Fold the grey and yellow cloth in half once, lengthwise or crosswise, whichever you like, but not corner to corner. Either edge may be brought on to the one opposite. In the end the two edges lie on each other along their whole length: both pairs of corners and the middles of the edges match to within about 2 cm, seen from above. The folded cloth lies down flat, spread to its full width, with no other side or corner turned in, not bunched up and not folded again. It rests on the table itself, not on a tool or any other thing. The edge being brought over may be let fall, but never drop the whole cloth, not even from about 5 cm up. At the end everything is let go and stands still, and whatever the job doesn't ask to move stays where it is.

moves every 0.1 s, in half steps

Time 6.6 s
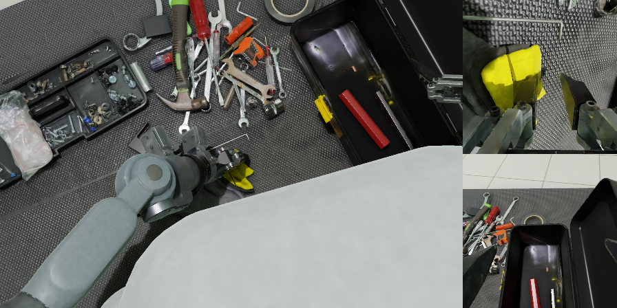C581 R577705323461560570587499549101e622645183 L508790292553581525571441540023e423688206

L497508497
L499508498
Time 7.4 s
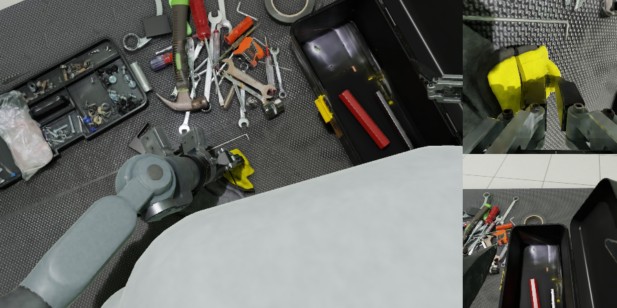C581 R577705323461560570587499549101e622645183 L508792291553581524570441540009e421688208

L500500500500500500492
L500500500500500500492
L500500500500500500492
hold
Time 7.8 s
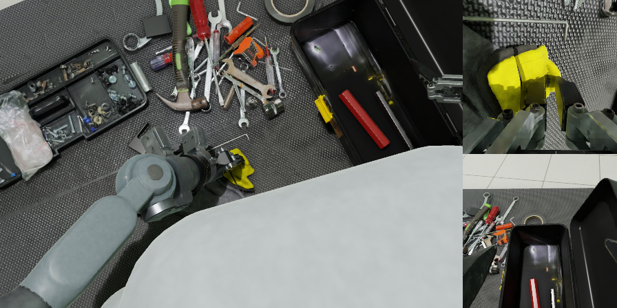C581 R577705323461560570587499549101e622645183 L508792292553581524570441540009e421688208

L493476494
L484452490501500498492
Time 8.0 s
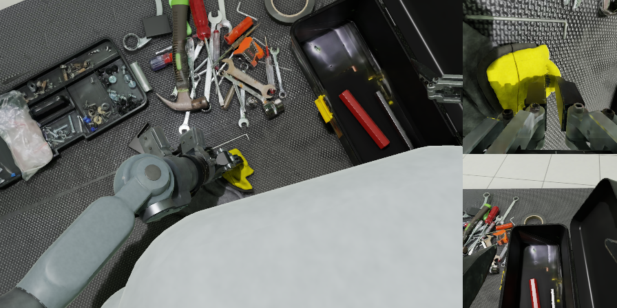C581 R577705323461560570587499549101e622645183 L507790291553581524570442540009e419686207

L475432485504500491492
L466422481507500487492
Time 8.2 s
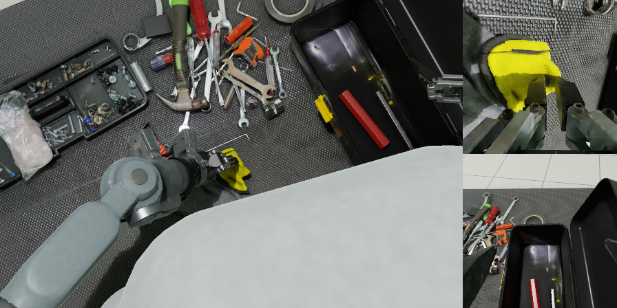C581 R577705323461560570587499549101e622645183 L505785290556579525569439540009e416684205

L450430470507500487492
L445436467510500486492
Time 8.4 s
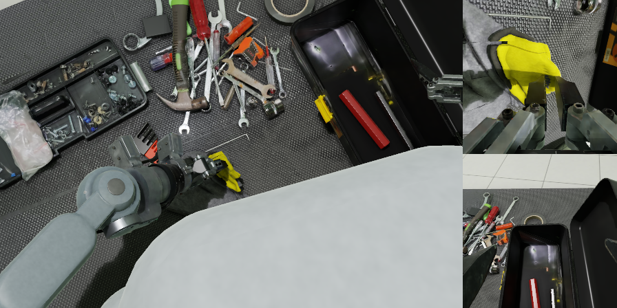C581 R577705323461560570587499549101e622645183 L498776286560575528565434537009e408677199

L463466476506500491492
L488490491
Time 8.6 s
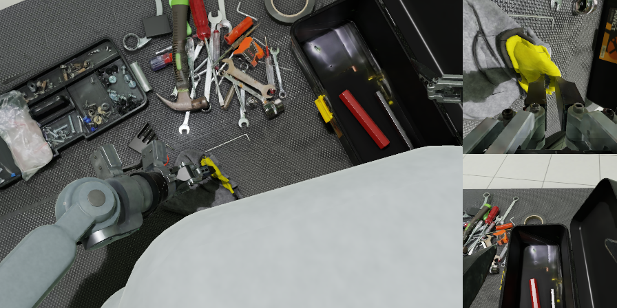C581 R577705323461560570587499549101e622645183 L495774284561574529564432536009e405673196

L508494500
L504498501
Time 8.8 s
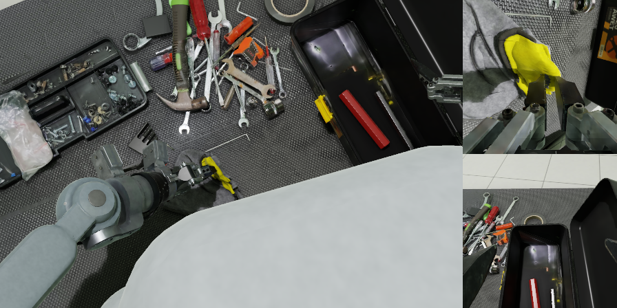C581 R577705323461560570587499549101e622645183 L495773284562573529564432536009e405673196

L504498501
hold
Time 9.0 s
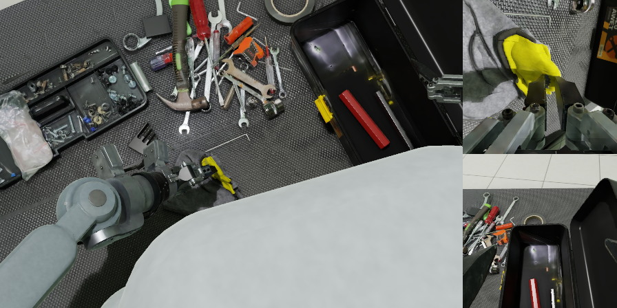C581 R577705323461560570587499549101e622645183 L495773284562573529564432536009e405673196

hold
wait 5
L475492483502500494492
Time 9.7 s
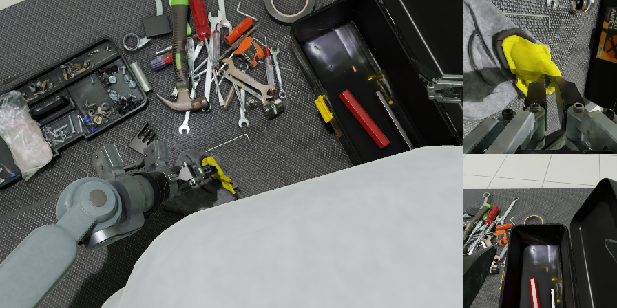C581 R577705323461560570587499549101e622645183 L495772284563572530563431536009e404672196

L450484469505500489492
L423502455507498489492
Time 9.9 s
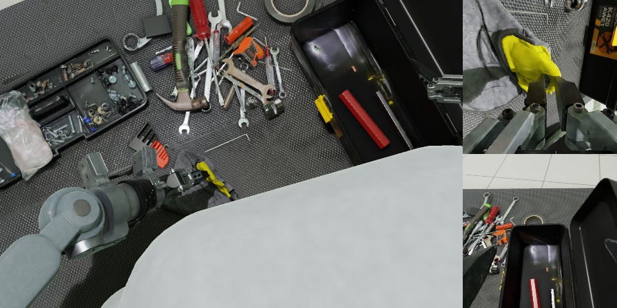C581 R577705323461560570587499549101e622645183 L490770281567568532559426533009e401668193

L424514451508498486492
L425534445505500487492
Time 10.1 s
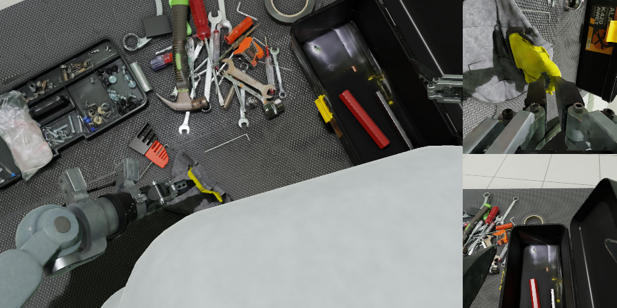C581 R577705323461560570587499549101e622645183 L485770277570563534555422531009e399664191

L427544448505500487492
L438554451505498487492
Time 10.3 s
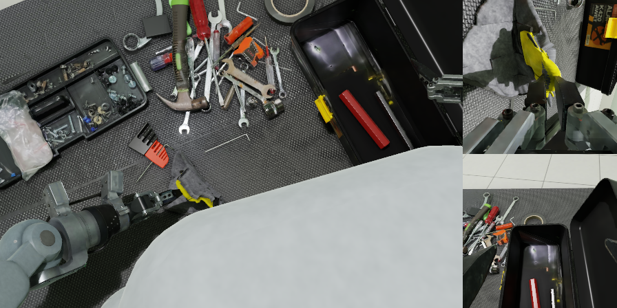C581 R577705323461560570587499549101e622645183 L478774272574556536549417527009e398663190

L442564452505498489492
L458562462503498490492
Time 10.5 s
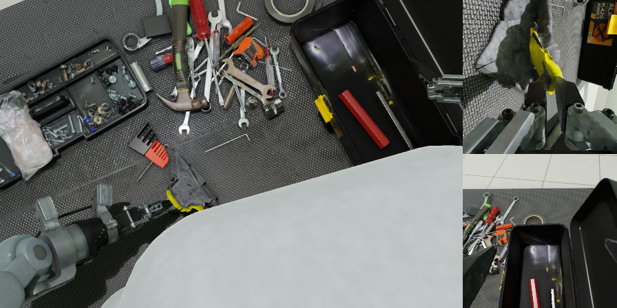C581 R577705323461560570587499549101e622645183 L474779268577552537545414526009e400666191

L462560472502498494492
L471548486503500497492
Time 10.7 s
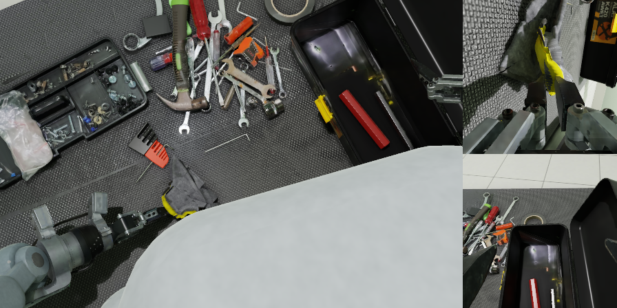C581 R577705323461560570587499549101e622645183 L471784265578549538542413525009e402669192

L476542488501500498492
L483530495
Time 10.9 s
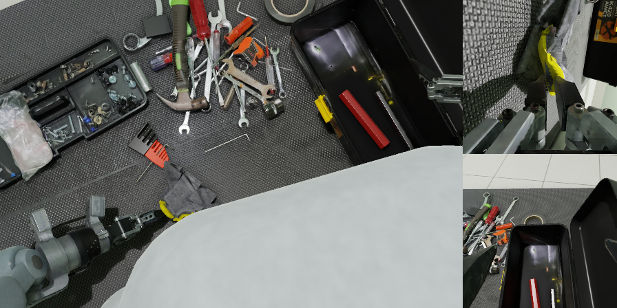C581 R577705323461560570587499549101e622645183 L470787265579548538541412524009e404671194

L488522497
L492510498
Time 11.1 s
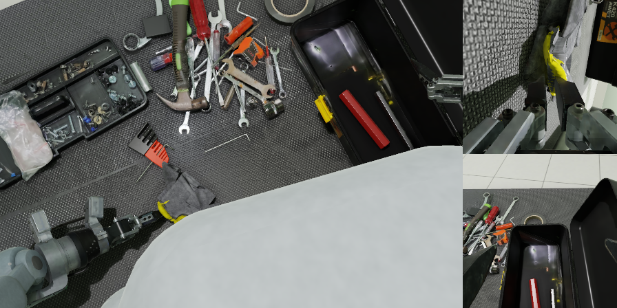C581 R577705323461560570587499549101e622645183 L469789264579548538542412525009e405672194

L496504499
hold
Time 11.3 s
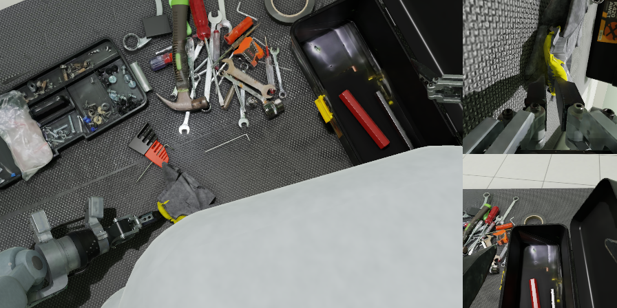C581 R577705323461560570587499549101e622645183 L469789264579548538542412525009e405672194

hold
L496502499
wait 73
L500500500500500500514
L500498500500500500511
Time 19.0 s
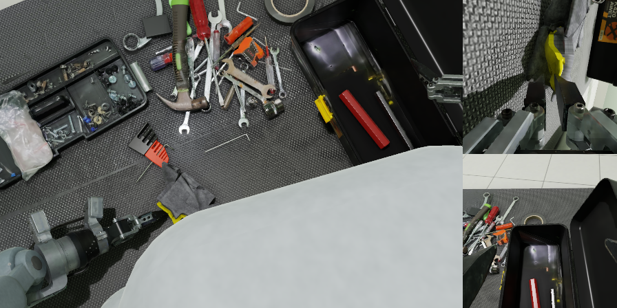C581 R577705323461560570587499549101e622645183 L469789264579549538542413525014e404672194

L495498497500500500509
L489498493
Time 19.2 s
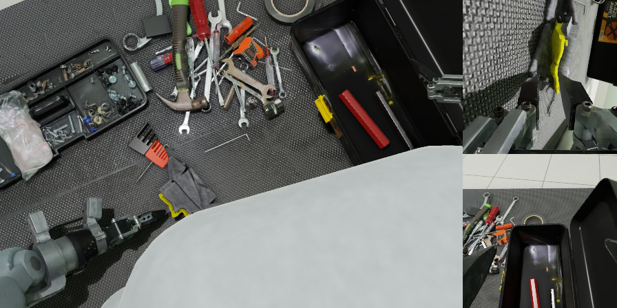C581 R577705323461560570587499549101e622645183 L468789264579548538542413525019e404672194

L482498489
L475498485
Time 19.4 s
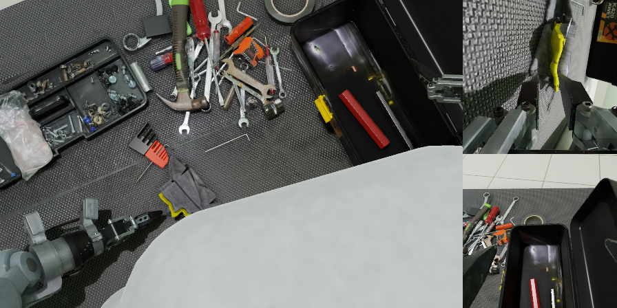C581 R577705323461560570587499549101e622645183 L466788263579548539542412524019e403671194

L488488491496500509489
L504478499491500518489
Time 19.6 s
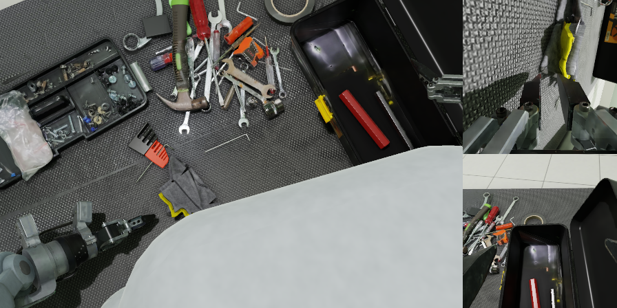C581 R577705323461560570587499549101e622645183 L463789262575554537547416527012e401668192

L535460515490502522485
L549458525488502524492
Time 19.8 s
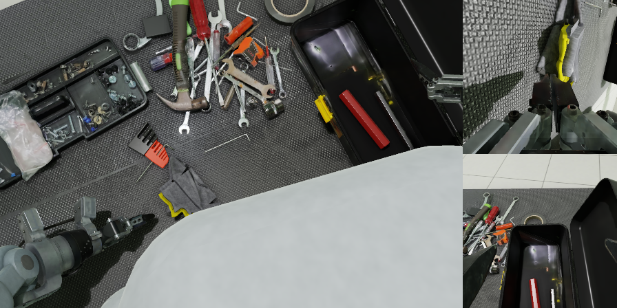C581 R577705323461560570587499549101e622645183 L465786263569564534555423532001e398663190

L551472526489502520500
L543494524492502516500
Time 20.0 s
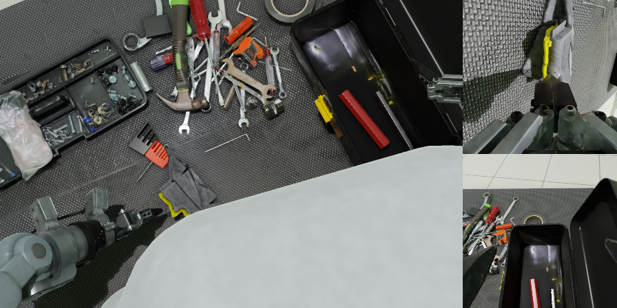C581 R577705323461560570587499549101e622645183 L469785265564570531561429535000e398662189

L528514513493500513500
L520520511496500509500e506516516
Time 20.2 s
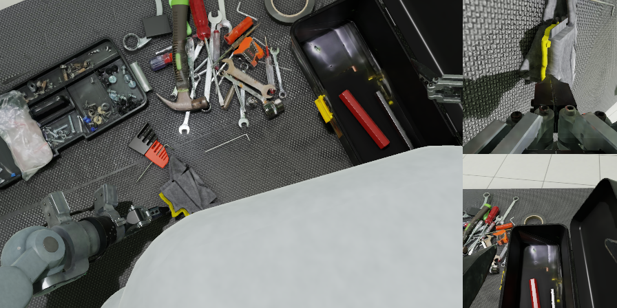C581 R577705323461560570587499549101e622645183 L471786266562573529563432536000e398663190

L506520508497500505500e502510517
L503518503
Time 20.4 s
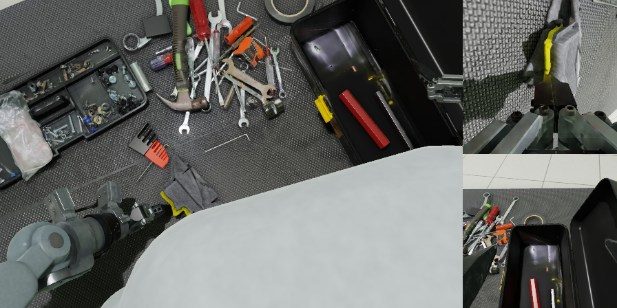C581 R577705323461560570587499549101e622645183 L472789267560575529565434537000e399665192

L500514500
L501508498
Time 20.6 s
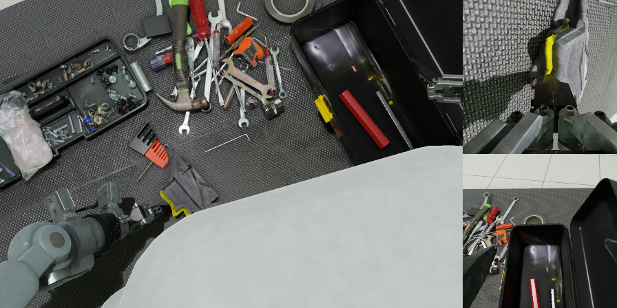C581 R577705323461560570587499549101e622645183 L471790267560575528565434537000e399665192

L502502501
hold
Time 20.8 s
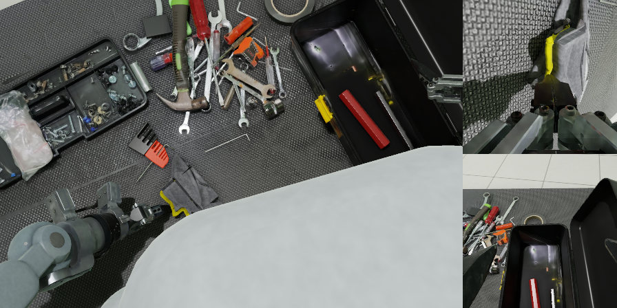C581 R577705323461560570587499549101e622645183 L471790267560575528565434537000e399665192

hold
hold
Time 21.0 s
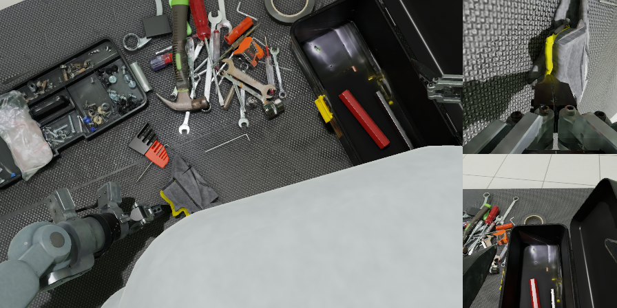C581 R577705323461560570587499549101e622645183 L471790267560575528565434537000e399666192

hold
L501482498499500504500
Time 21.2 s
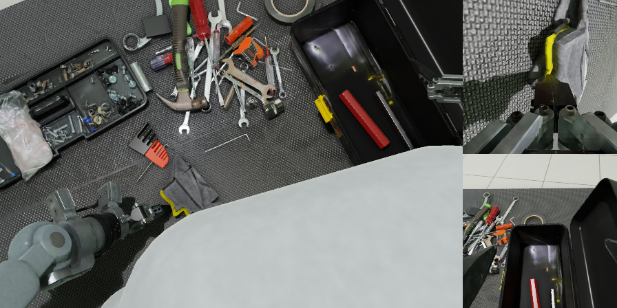C581 R577705323461560570587499549101e622645183 L471790267559575528565434538000e399665192

L497466497496500507500
L491436494496500509530
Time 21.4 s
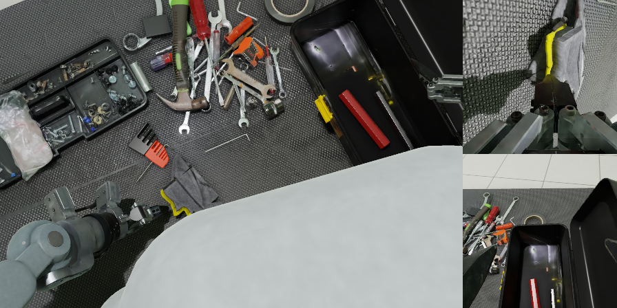C581 R577705323461560570587499549101e622645183 L470786266557578527568437539003e397662191

L484418492495502511530
L481408487495502513540
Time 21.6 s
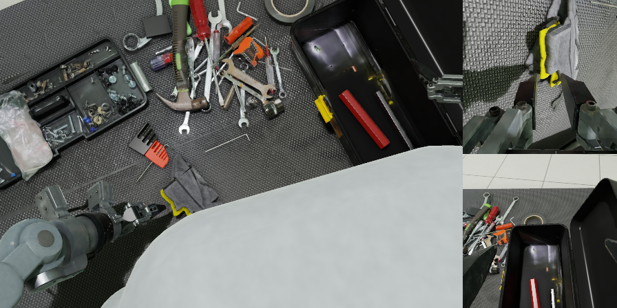C581 R577705323461560570587499549101e622645183 L467778265553581524571442541028e393655190

L483406487493500513538
L488424489496500509540
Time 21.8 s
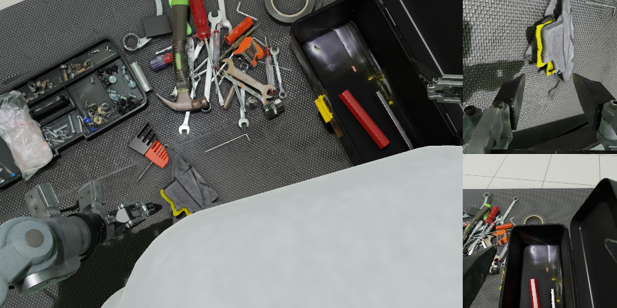C581 R577705323461560570587499549101e622645183 L465770263549584522573447542054e390648189

L491442494498502506534
L496468493497502503520
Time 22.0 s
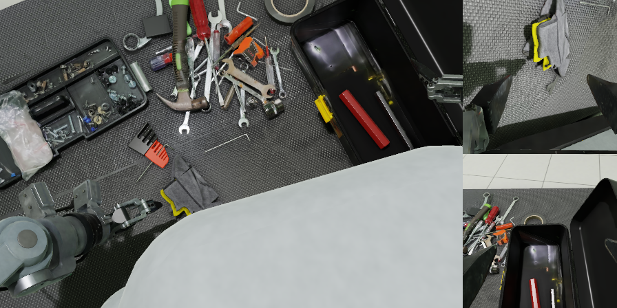C581 R577705323461560570587499549101e622645183 L464766262547586521574448542075e388644188

L497480497500500500509
L500490500
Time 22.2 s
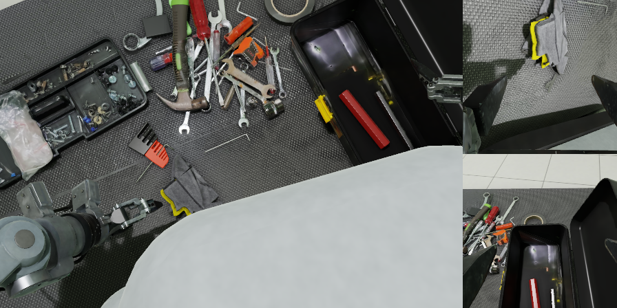C581 R577705323461560570587499549101e622645183 L464764262547585521574448542080e387643188

L498496499
hold
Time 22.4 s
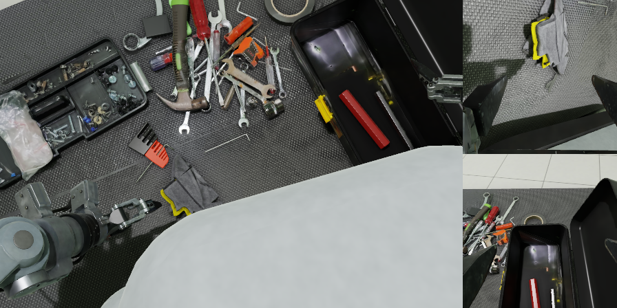C581 R577705323461560570587499549101e622645183 L464764262547585521574448542081e387642188

hold
hold
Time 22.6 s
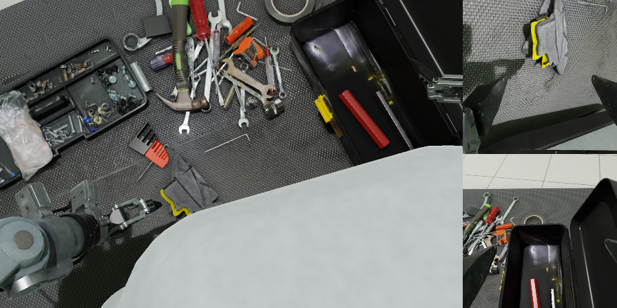C581 R577705323461560570587499549101e622645183 L464764262548585521574448542081e387642188

hold
hold
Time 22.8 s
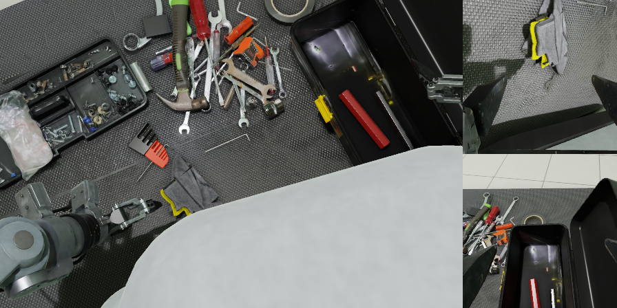C581 R577705323461560570587499549101e622645183 L464764262548585521574448542081e387642188

hold
hold
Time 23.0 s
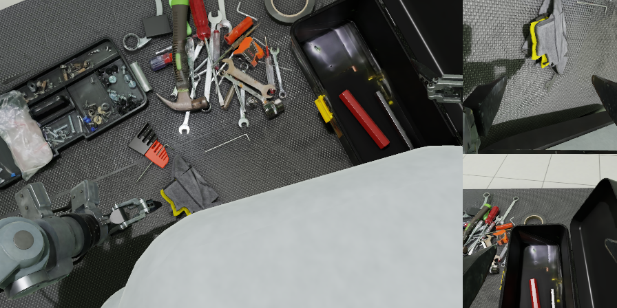C581 R577705323461560570587499549101e622645183 L464764262548585521574448542081e387642188

hold
hold
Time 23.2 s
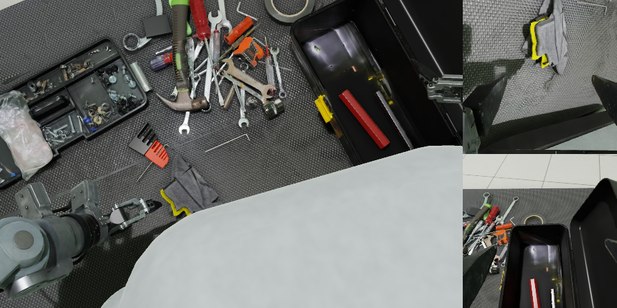C581 R577705323461560570587499549101e622645183 L464764262548585521574448542081e387642188

hold
hold
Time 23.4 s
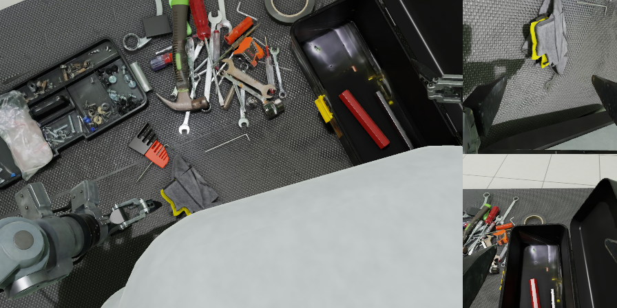C581 R577705323461560570587499549101e622645183 L464764262548585521574448542081e387642188

done
